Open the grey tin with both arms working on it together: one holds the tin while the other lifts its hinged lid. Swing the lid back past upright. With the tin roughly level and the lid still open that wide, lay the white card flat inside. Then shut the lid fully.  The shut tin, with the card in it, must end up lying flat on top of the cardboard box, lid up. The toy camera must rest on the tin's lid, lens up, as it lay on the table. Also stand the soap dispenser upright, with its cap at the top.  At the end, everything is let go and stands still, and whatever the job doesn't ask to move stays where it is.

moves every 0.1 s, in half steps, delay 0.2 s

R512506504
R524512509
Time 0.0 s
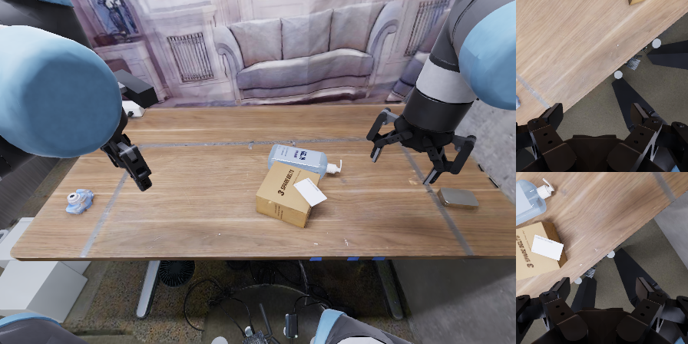C547 R569585328500600498576499435085 L443584327499600501576501435085

R555530520500502500500
R579542528
R608558538500504500500
R617564541500504500500
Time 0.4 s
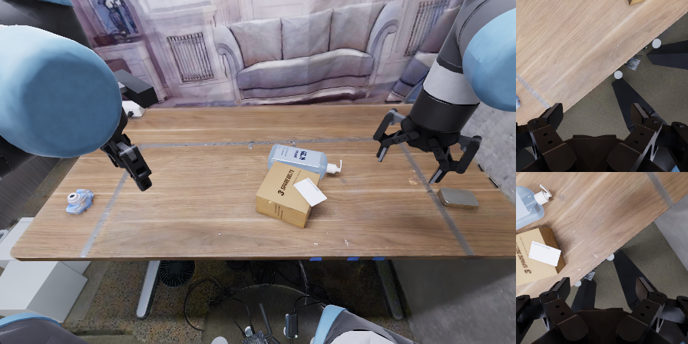C547 R575587331500600499576499435085 L443584327499600501576501435085

R623568541500506500500
R623568541
R624568543499506503500
R624568543
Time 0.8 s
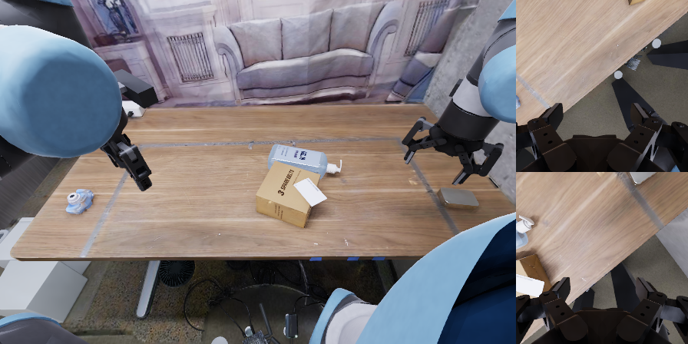C547 R596598339500600500574500433085 L443584327499600501576501435085

R614560540501504502500
R602554535500504500500
R571538525
R548528518
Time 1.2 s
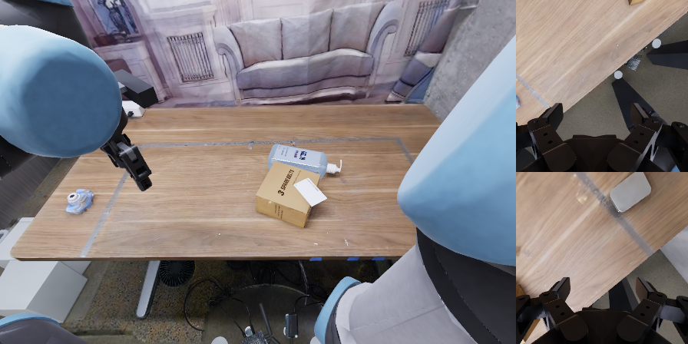C547 R618609347499600500572500431085 L443584327499600501576501435085

R521512506
R509506501
hold
hold
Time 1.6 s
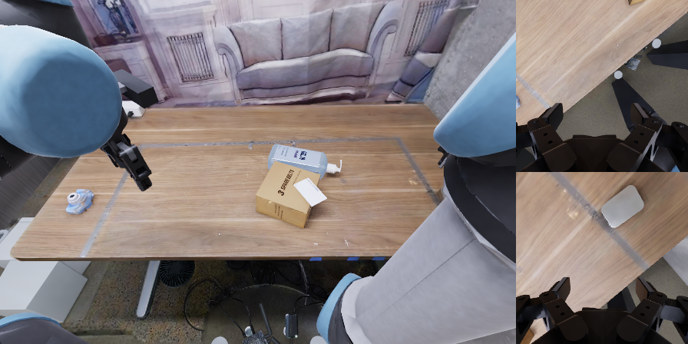C547 R626614350500600500571500430085 L443584327499600501576501435085

hold
R507508502500508500500
R515514508500516500500
R537530517500536500500
R554540524500550500500
R571552531500566500500
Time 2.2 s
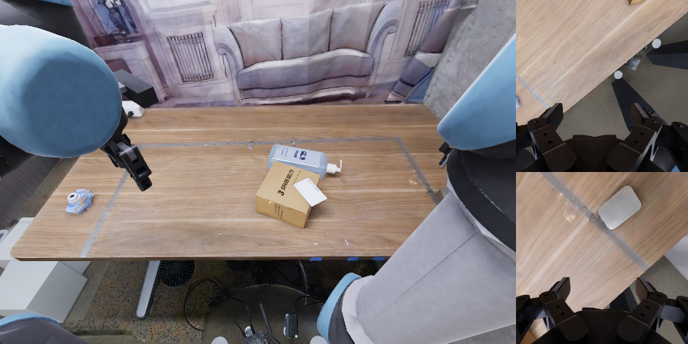C547 R628615351500600500566500425085 L443584327499600501576501435085

R575556536500570500500
R580560537500574500500
R580560537500576500500
R575560534500572500500
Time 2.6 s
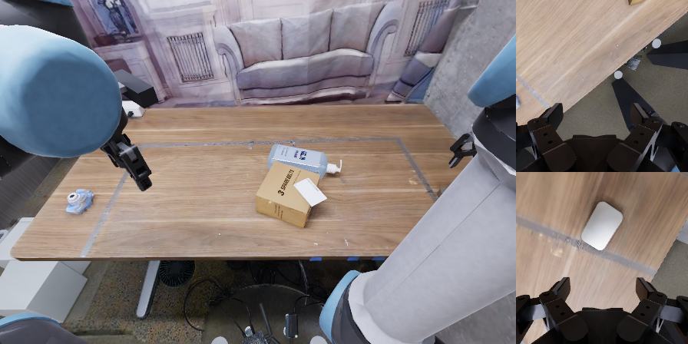C547 R641624356500600500532500405085 L443584327499600501576501435085

R570562534500568500500
R546564523500542500500
R523562511500522500500
R503540501
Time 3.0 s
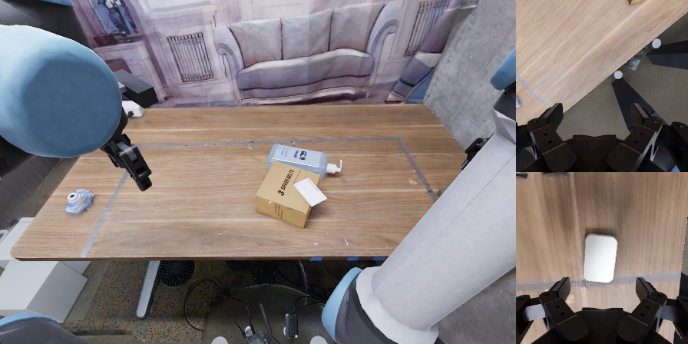C547 R653634362500600500493500400085 L443584327499600501576501435085

R500518500
R499504498
hold
hold
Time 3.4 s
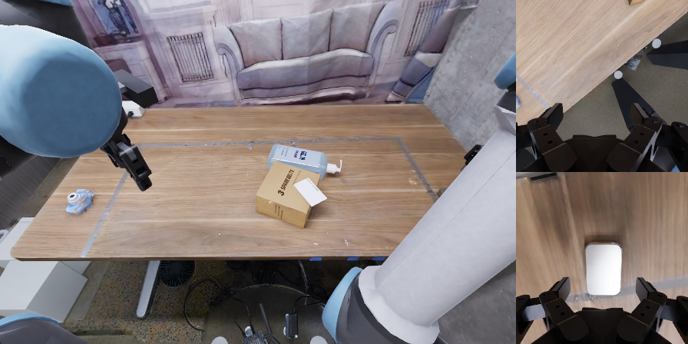C547 R656641363500600500483500401085 L443584327499600501576501435085

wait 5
R508512499
R516524497
R524544496500498500493
R526554496500498500493
R518552498500498500494
R508542497
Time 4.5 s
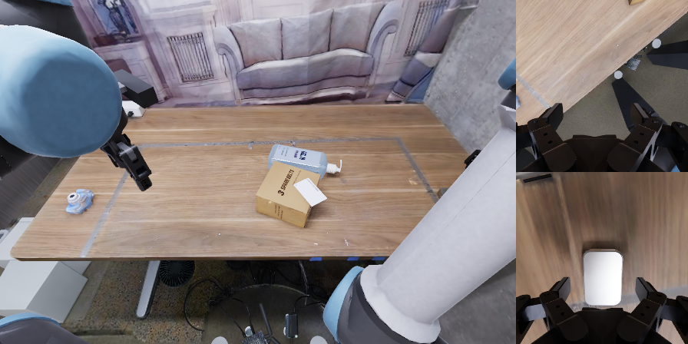C547 R658647363500600500484500401081 L443584327499600501576501435085

R500522500
R500510500
R500500500500500500460
R500500500500500500460
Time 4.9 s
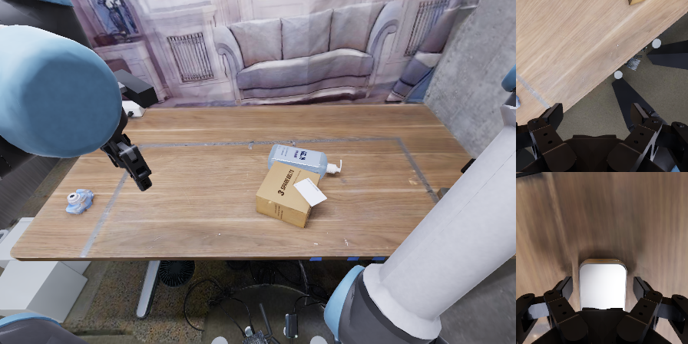C547 R660653362500600500484500401078 L443584327499600501576501435085

R500498500500500500460
R501498502500500500460
R500500500500500500460
R500500500500500500460
